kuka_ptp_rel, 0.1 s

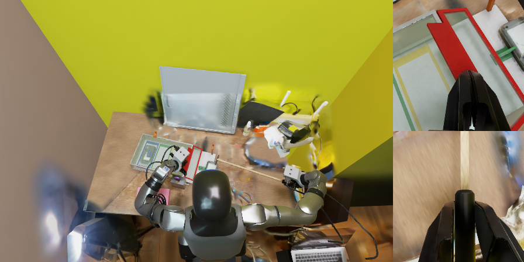R joints -8 -82 18 40 35 -24 76, 184 -357 86, 19 43 -88, 91 -42 -1, 18. L joints -37 53 -19 -20 -46 68 -12, 307 105 83, 47 -47 -75, -71 -70 0, 0. Camera -143 41 1156, 50 1 -87, -3 -100 -2

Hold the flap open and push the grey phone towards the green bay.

R: PTP_REL {A1 0.91, A2 -0.42, A3 -0.36, A4 0.19, A5 0.44, A6 -0.49, A7 0.01}
R: GRIP(0.0)
L: PTP_REL {A1 -0.32, A2 -0.37, A3 0.12, A4 -0.31, A5 -0.40, A6 0.90, A7 0.51}
